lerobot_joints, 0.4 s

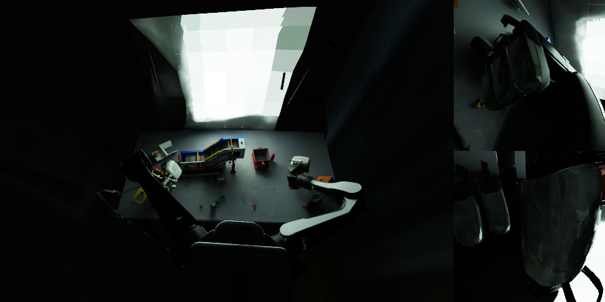R joints -38 -53 54 100 57 -138, 431 -309 57, 11 14 -98, -86 51 -2, 28, tips 30 98 74, 32 44 78, 27 73 8, 43 70 -3, 56 69 -17. L joints 87 -44 45 -34 -66 114, 349 396 62, 14 30 -94, 93 -37 2, 33, tips 26 -99 80, 27 -39 82, 22 -72 16, 38 -71 6, 54 -70 -5. Camera -198 31 1221, 54 4 -84, 9 -100 2
{"right_j1.pos": -38.1, "right_j2.pos": -52.7, "right_j3.pos": 53.6, "right_j4.pos": 99.7, "right_j5.pos": 57.0, "right_j6.pos": -137.9, "right_grip.pos": 30, "right_thumb_x.pos": 29.9, "right_thumb_y.pos": 97.9, "right_thumb_z.pos": 73.6, "right_index_x.pos": 32.3, "right_index_y.pos": 44.2, "right_index_z.pos": 78.0, "right_middle_x.pos": 26.7, "right_middle_y.pos": 73.3, "right_middle_z.pos": 8.0, "right_ring_x.pos": 42.9, "right_ring_y.pos": 70.4, "right_ring_z.pos": -3.3, "right_little_x.pos": 56.1, "right_little_y.pos": 69.2, "right_little_z.pos": -17.3, "left_j1.pos": 87.1, "left_j2.pos": -43.7, "left_j3.pos": 44.8, "left_j4.pos": -34.1, "left_j5.pos": -65.6, "left_j6.pos": 114.3, "left_grip.pos": 35, "left_thumb_x.pos": 26.4, "left_thumb_y.pos": -98.6, "left_thumb_z.pos": 80.2, "left_index_x.pos": 27.0, "left_index_y.pos": -38.8, "left_index_z.pos": 82.4, "left_middle_x.pos": 21.6, "left_middle_y.pos": -72.1, "left_middle_z.pos": 16.5, "left_ring_x.pos": 37.5, "left_ring_y.pos": -71.4, "left_ring_z.pos": 6.0, "left_little_x.pos": 54.3, "left_little_y.pos": -69.7, "left_little_z.pos": -5.2}

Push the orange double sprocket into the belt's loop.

{"right_j1.pos": -38.1, "right_j2.pos": -52.7, "right_j3.pos": 53.6, "right_j4.pos": 99.7, "right_j5.pos": 57.0, "right_j6.pos": -137.9, "right_grip.pos": 33, "right_thumb_x.pos": 29.9, "right_thumb_y.pos": 97.5, "right_thumb_z.pos": 73.5, "right_index_x.pos": 32.4, "right_index_y.pos": 45.1, "right_index_z.pos": 77.7, "right_middle_x.pos": 26.7, "right_middle_y.pos": 73.3, "right_middle_z.pos": 8.0, "right_ring_x.pos": 42.9, "right_ring_y.pos": 70.4, "right_ring_z.pos": -3.4, "right_little_x.pos": 56.1, "right_little_y.pos": 69.2, "right_little_z.pos": -17.3, "left_j1.pos": 86.5, "left_j2.pos": -45.6, "left_j3.pos": 47.3, "left_j4.pos": -33.2, "left_j5.pos": -64.8, "left_j6.pos": 117.9, "left_grip.pos": 42, "left_thumb_x.pos": 26.5, "left_thumb_y.pos": -98.3, "left_thumb_z.pos": 80.2, "left_index_x.pos": 27.0, "left_index_y.pos": -38.8, "left_index_z.pos": 82.4, "left_middle_x.pos": 21.6, "left_middle_y.pos": -72.1, "left_middle_z.pos": 16.4, "left_ring_x.pos": 37.5, "left_ring_y.pos": -71.4, "left_ring_z.pos": 6.0, "left_little_x.pos": 54.3, "left_little_y.pos": -69.7, "left_little_z.pos": -5.3}
